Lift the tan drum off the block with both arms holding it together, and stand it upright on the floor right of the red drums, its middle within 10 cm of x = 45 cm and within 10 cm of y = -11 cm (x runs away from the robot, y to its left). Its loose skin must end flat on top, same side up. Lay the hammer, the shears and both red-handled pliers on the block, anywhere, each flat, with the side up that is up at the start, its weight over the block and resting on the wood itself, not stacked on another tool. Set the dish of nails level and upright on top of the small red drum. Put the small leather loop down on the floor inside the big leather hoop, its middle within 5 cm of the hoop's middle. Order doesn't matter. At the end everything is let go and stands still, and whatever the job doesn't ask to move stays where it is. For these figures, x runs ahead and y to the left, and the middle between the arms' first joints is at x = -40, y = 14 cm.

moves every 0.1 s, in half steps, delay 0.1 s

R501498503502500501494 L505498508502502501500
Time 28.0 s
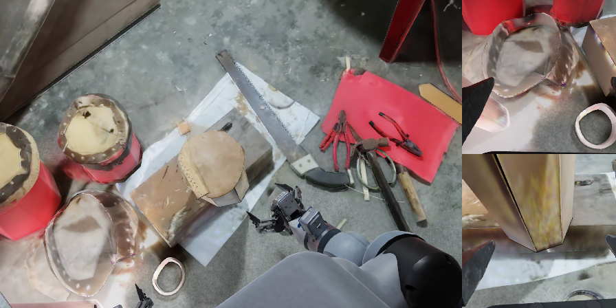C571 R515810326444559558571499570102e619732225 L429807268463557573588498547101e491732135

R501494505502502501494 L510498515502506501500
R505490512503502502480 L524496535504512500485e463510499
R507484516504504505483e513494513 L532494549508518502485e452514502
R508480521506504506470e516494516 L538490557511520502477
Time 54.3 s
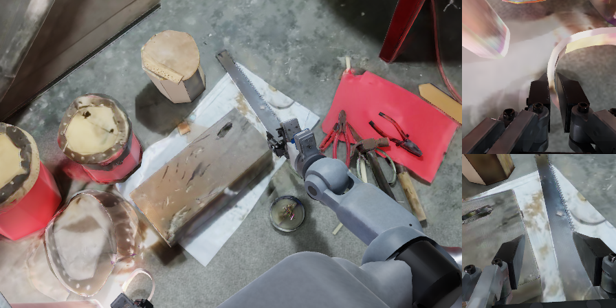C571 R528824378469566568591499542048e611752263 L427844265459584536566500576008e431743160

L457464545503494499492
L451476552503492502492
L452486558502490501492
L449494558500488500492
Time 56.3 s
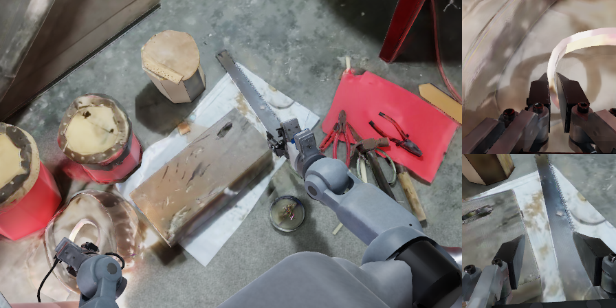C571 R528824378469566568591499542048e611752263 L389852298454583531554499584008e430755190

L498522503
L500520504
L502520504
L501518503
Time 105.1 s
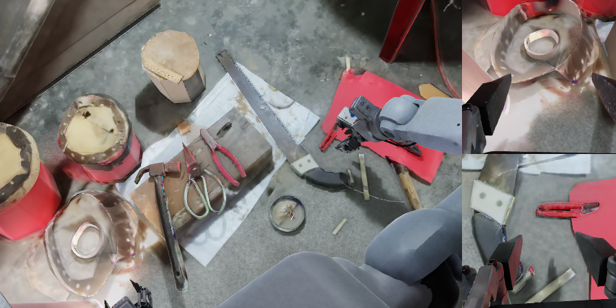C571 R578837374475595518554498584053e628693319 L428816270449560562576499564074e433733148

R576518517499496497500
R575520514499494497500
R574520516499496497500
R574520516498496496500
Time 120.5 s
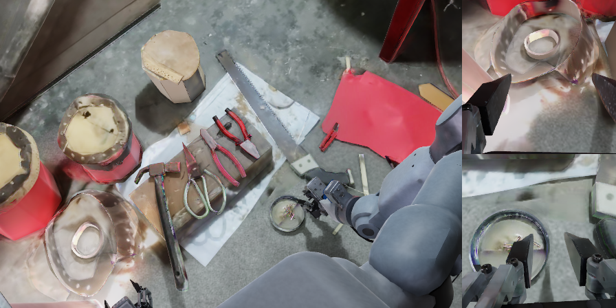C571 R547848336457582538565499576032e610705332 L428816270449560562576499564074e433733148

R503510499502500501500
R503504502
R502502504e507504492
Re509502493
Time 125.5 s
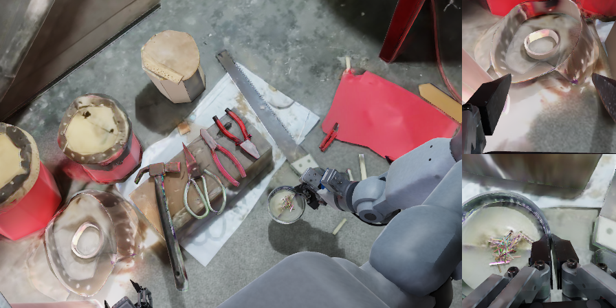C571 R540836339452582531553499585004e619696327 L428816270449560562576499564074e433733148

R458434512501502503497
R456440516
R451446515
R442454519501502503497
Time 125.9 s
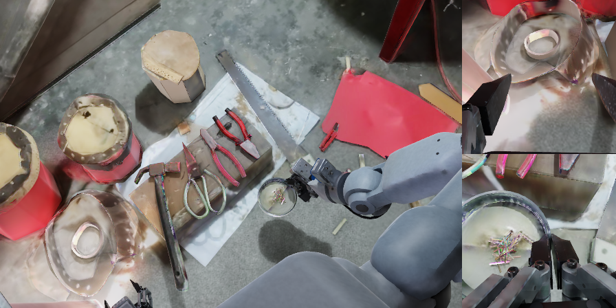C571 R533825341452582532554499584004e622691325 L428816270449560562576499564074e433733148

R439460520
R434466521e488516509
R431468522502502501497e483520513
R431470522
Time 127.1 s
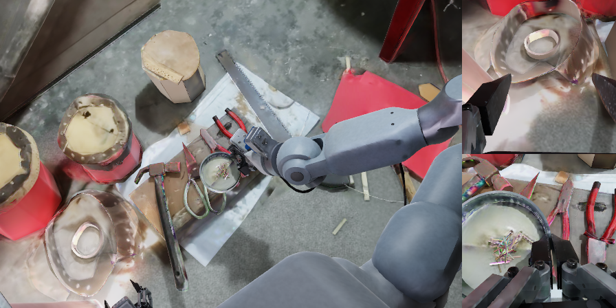C571 R495806353453582533556499583004e607697336 L428816270449560562576499564074e433733148

R435474527
R436474525
R436470530
R436470530502504501497
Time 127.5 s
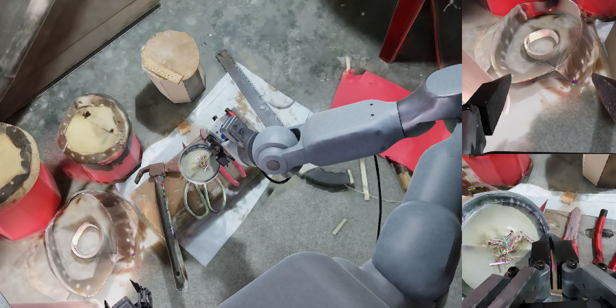C571 R482801357453582533556499583004e599701340 L428816270449560562576499564074e433733148

R434470529
R434474529
R433476530
R435480531
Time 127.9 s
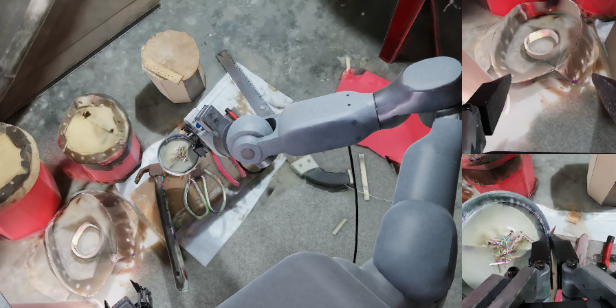C571 R469795361453582533557499582004e589702344 L428816270449560562576499564074e433733148

R433484530
R435490531
R433492530502504501497
R433496530
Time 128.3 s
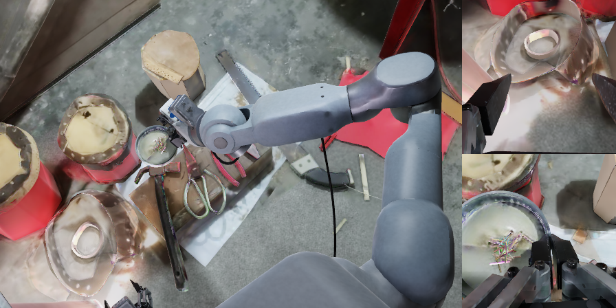C571 R456793365453581534557499582004e577704347 L428816270449560562576499564074e433733148

R432498529
R433500530
R432500532500504500497e427492506
R433500530e424488504
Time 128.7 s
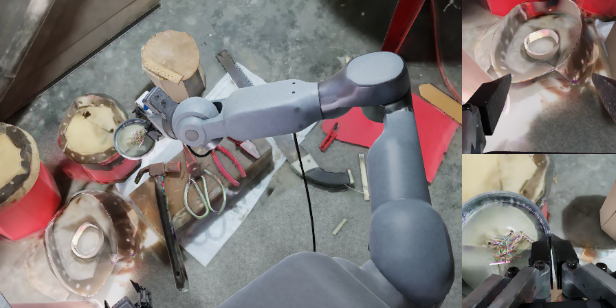C571 R442792370453581534558499581004e564705348 L428816270449560562576499564074e433733148

R431498534
R434500533
R435502531
R434500533501504498497
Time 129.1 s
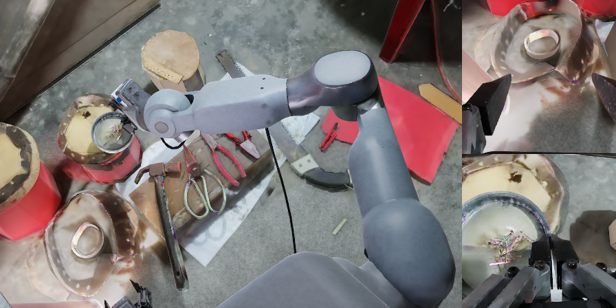C571 R428792374453581534558499581004e550704348 L428816270449560562576499564074e433733148

R438500531e425486489
R459498522e450480494
R475512522
R482526519
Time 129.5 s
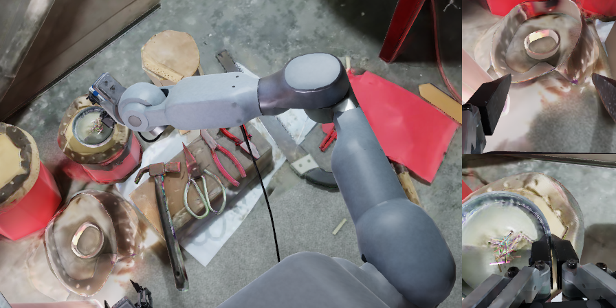C571 R418792378454581535559499581004e538703346 L428816270449560562576499564074e433733148

R479530511
R489520510
R497518510e483492497
R499520506e488492497
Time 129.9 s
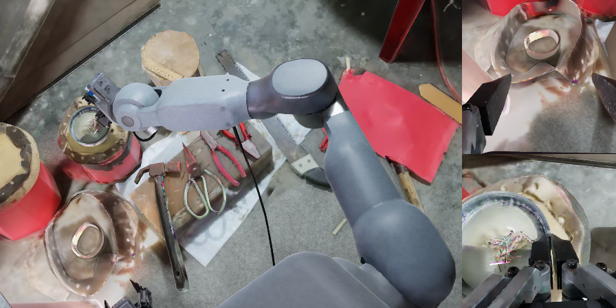C571 R414797379454581535559499580004e533704344 L428816270449560562576499564074e433733148

R499518506
R499514506
R500516504
R501518503
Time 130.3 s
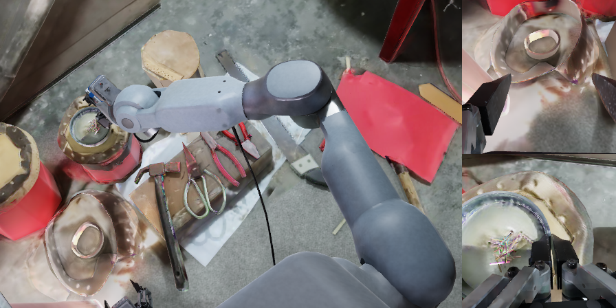C571 R414799380454581535559499580004e531703344 L428816270449560562576499564074e433733148

R499518502
R499512502500502500525
R501506503500502500525
R501502503500502500521
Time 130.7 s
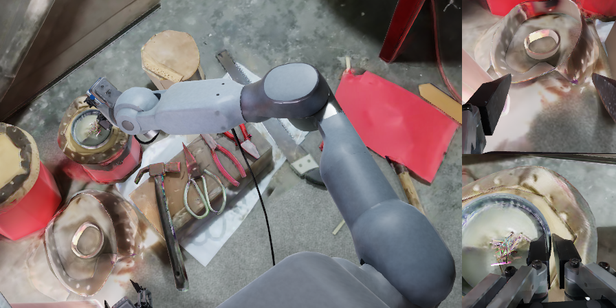C571 R414802380454581535560499580015e530705343 L428816270449560562576499564074e433733148

R502504501500502500507
hold
hold
hold
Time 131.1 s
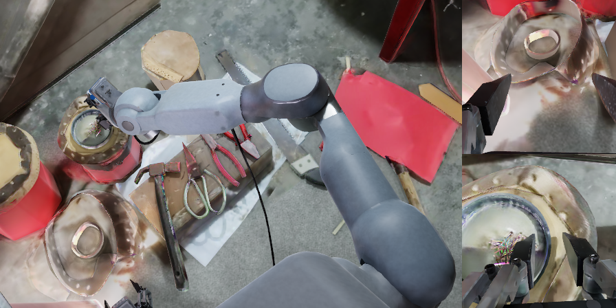C571 R414802380454581536560499580028e530705343 L428816270449560562576499564074e433733148

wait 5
R503490499
R503480499
R508456495
R510440492
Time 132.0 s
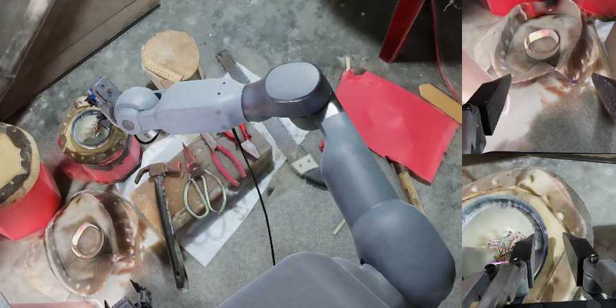C571 R415800380455582536561499579028e532704344 L428816270449560562576499564074e433733148

R524444486501498503505
R536454482502498504505
R557474478502500504511
R560480473503500506508
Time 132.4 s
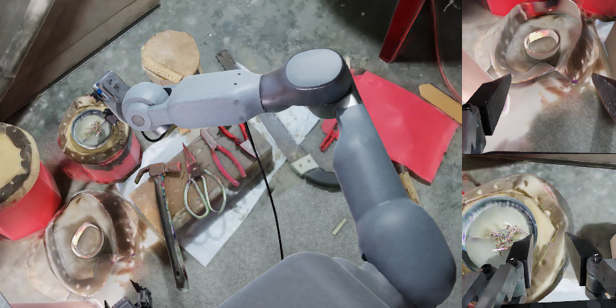C571 R422791379454580538561498579033e541699348 L428816270449560562576499564074e433733148

R566488471503498506512e575486514
R569492469502498504509e573488510
R570490472502500504513
R567486472504500505509
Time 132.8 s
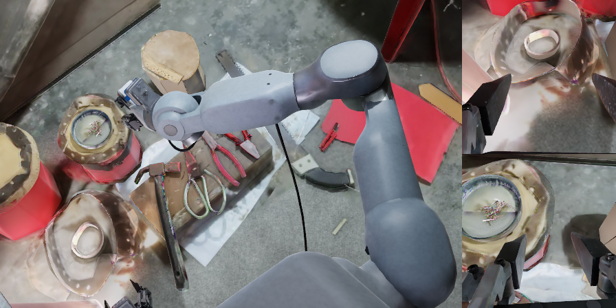C571 R435788376451578540562499578047e556697350 L428816270449560562576499564074e433733148

R568490471502498504512
R569492469502498504508
R569490473502500504513
R570492472502500504509e578506486
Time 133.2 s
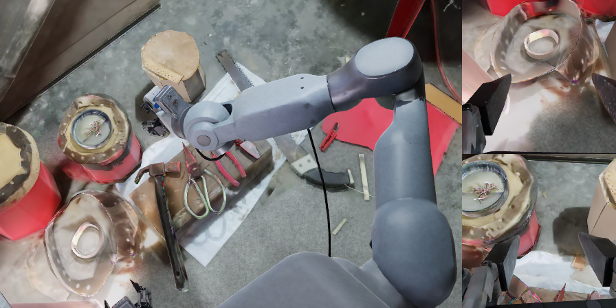C571 R449786372449575543563498578061e570696350 L428816270449560562576499564074e433733148

R569490473503500506513e580508482
R563492472501500505509
R539494477501500503506
R532494482501500503509
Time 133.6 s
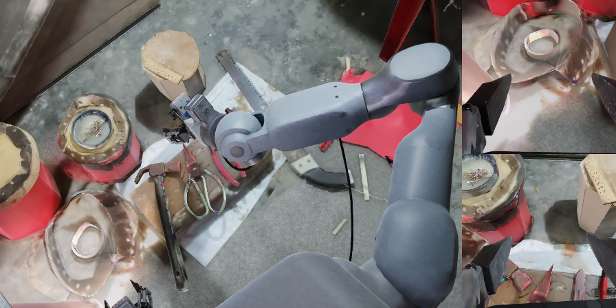C571 R462784368448572545564499577074e584696347 L428816270449560562576499564074e433733148

R531494486501500503507
R535496488502500501505
R524496486
R521496489
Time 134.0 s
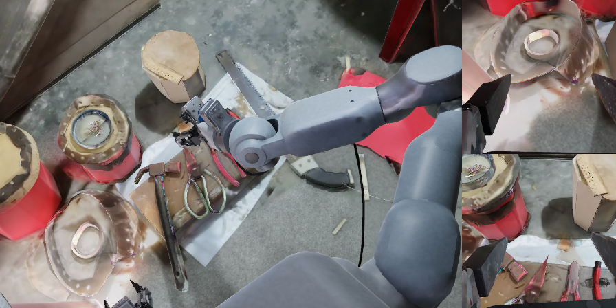C571 R468783367447571546564498576081e590695345 L428816270449560562576499564074e433733148

R517496491
R514496492501500503500
R512496491e522506490
R515498490
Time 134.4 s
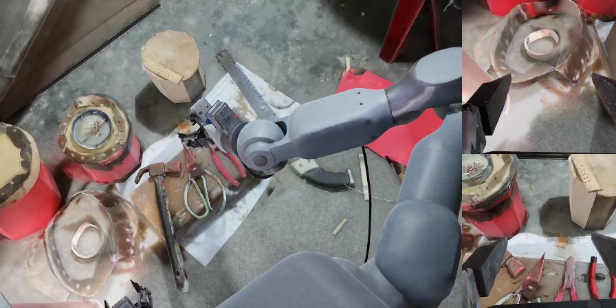C571 R472783366447570547565499576081e594695344 L428816270449560562576499564074e433733148

R512498491
R506498494
R501498494
R500498496
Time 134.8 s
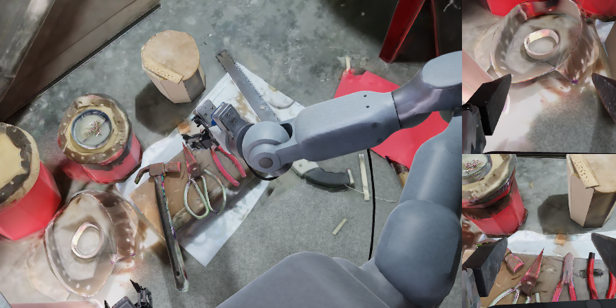C571 R474783365446570547565499576081e596695343 L428816270449560562576499564074e433733148

hold
hold
hold
hold
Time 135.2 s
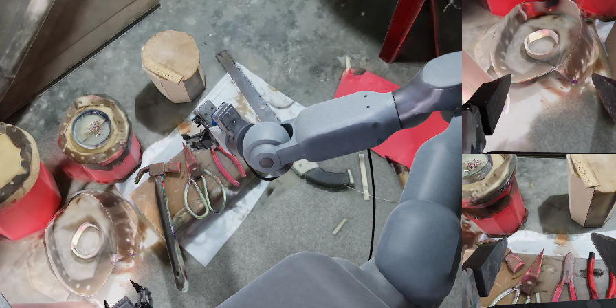C571 R474783365446570547565499576081e597695343 L428816270449560562576499564074e433733148

hold
hold
hold
hold
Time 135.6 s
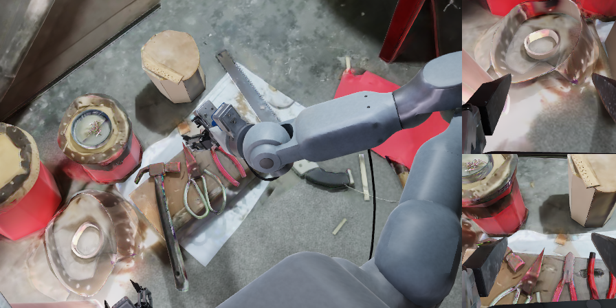C571 R474783364446570546565499576081e597695343 L428816270449560562576499564074e433733148

hold
hold
hold
hold
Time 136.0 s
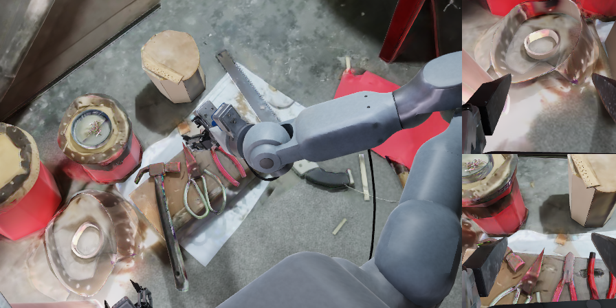C571 R474783364446570546564499576081e597695343 L428816270449560562576499564074e433733148

done
